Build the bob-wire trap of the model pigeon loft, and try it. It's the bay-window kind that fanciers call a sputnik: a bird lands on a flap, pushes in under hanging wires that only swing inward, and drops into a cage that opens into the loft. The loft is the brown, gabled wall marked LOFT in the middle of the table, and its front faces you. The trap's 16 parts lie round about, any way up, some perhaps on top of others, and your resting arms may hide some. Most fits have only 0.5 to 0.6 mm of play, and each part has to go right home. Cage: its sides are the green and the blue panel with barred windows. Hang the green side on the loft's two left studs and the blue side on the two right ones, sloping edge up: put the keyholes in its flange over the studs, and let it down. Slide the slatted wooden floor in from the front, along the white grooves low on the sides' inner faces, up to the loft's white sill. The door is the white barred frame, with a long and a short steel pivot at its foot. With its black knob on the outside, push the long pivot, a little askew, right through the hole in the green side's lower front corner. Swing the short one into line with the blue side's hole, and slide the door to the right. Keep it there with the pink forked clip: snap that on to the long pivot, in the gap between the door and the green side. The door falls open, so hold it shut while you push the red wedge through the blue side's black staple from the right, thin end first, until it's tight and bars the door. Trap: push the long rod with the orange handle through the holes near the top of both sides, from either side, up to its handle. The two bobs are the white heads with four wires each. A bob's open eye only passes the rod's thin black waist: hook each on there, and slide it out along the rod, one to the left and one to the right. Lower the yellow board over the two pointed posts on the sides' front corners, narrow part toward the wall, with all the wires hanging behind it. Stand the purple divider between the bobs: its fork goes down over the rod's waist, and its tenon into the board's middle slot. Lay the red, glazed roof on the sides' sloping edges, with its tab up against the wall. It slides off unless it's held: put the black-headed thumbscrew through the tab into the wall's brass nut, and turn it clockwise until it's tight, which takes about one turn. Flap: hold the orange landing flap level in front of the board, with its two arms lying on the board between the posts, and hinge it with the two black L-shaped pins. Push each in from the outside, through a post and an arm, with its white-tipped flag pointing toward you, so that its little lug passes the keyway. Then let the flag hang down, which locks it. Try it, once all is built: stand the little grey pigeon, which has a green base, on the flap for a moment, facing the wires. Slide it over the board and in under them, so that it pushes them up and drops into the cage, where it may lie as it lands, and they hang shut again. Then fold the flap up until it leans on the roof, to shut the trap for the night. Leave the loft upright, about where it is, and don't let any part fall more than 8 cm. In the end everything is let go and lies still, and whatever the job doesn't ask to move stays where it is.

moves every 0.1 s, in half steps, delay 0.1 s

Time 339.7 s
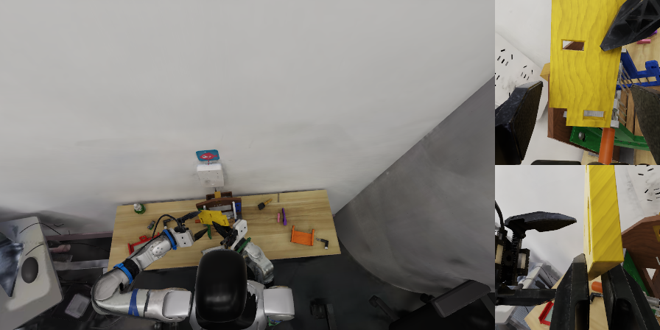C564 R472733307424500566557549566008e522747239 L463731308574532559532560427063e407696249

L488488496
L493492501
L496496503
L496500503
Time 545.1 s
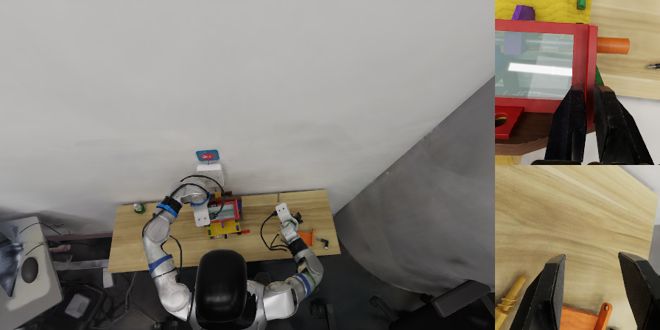C564 R558783325537567564564431535038e556727265 L461744319502600493401501484006e436694290

R483466494517422444500
R466472483510420445500
R463476475506420443500
R460484469500422442500
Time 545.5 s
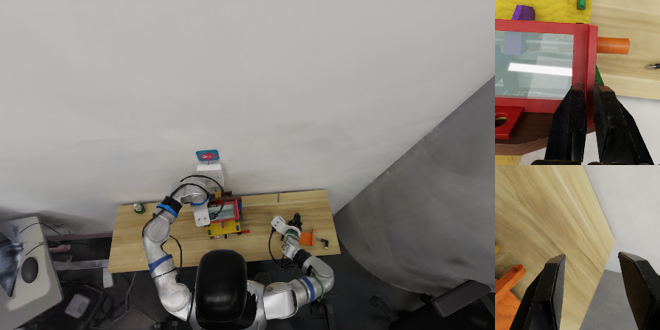C564 R555779322525555580524417550038e561723262 L461744319502600493401501484006e436694290

R455496460494422441500
R455504455489424441500
R459516444486424439500
R466530434479426438500
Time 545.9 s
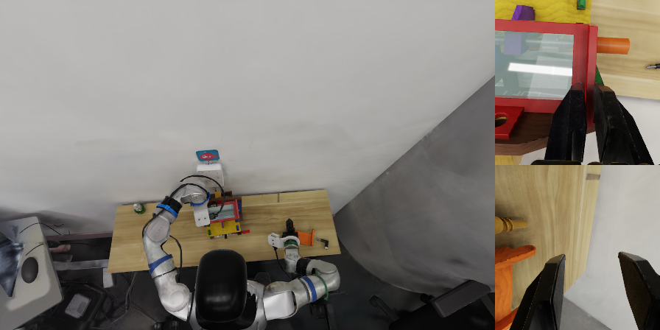C564 R547780314504557582465424554038e563718263 L461744319502600493401501484006e436694290

R472536430477426439500
R485542428475432443500
R495546424475438447500
R499536439479452461500
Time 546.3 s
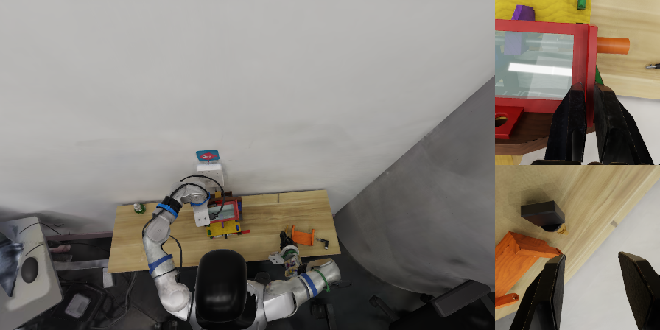C564 R544786303494569572426449543038e562716266 L461744319502600493401501484006e436694290

R503530450484464470500
R502516470491478482500
R498510486496488491500
R497502496499494497500
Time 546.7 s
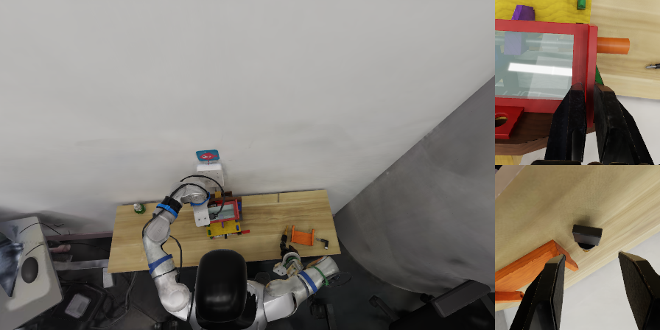C564 R545789298494573568417459537038e562716268 L461744319502600493401501484006e436694290

R496502498
R496502498
R496502498
R496502498
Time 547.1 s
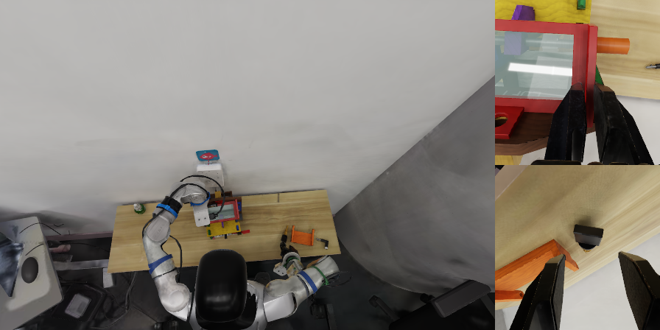C564 R545789298494573568416459536038e562716268 L461744319502600493401501484006e436694290

R497502496
hold
hold
hold
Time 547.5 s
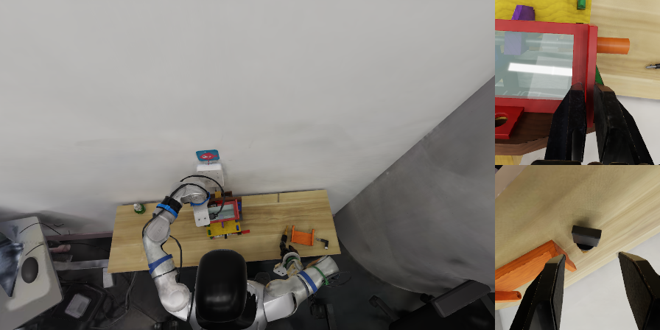C564 R545789298493573568416459535038e561717268 L461744319502600493401501484006e436694290

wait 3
R501512512
R501520521
R504522524
R506518523
R505516521
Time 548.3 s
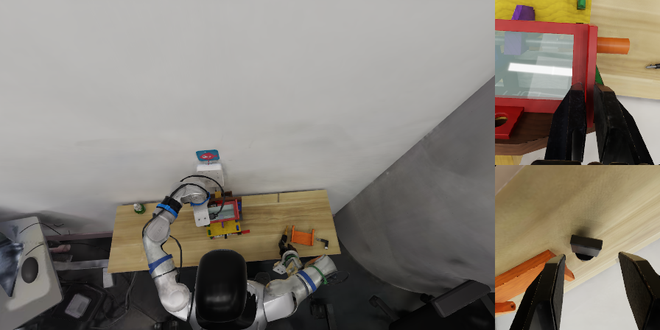C564 R544792301492573567415459534038e560719269 L461744319502600493401501484006e436694290

R505514518
R505508513
R505506513
R504508515
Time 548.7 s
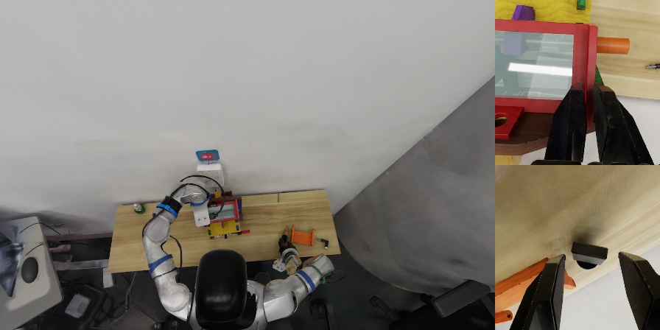C564 R544794303492574567415459534038e559720269 L461744319502600493401501484006e436694290

R503510517
R505508513
R504502509
R504500506
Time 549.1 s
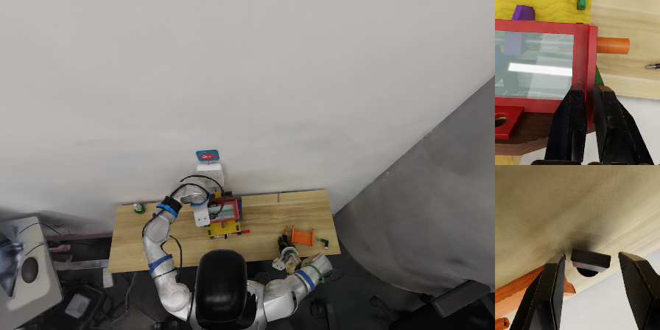C564 R544796304492574567415459534038e558721270 L461744319502600493401501484006e436694290

R504498506
R504498506
R504498506
R504498506
